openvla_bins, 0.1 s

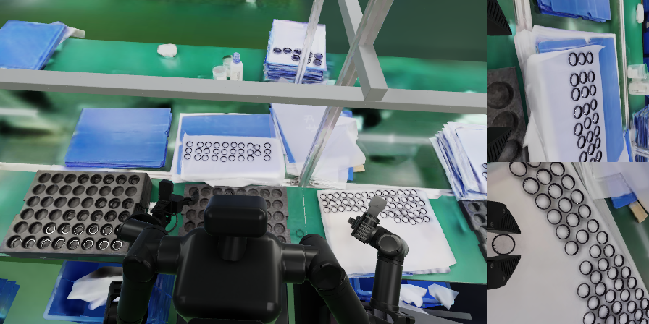R 490 270 1189, 22 15 96, 83 49 -26, 29. L -258 114 1220, 14 -33 93, 98 18 -8, 108. Camera 1212, 2 -54 -84

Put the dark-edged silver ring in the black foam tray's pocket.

116 126 127 130 124 123 0 128 128 128 128 128 128 255
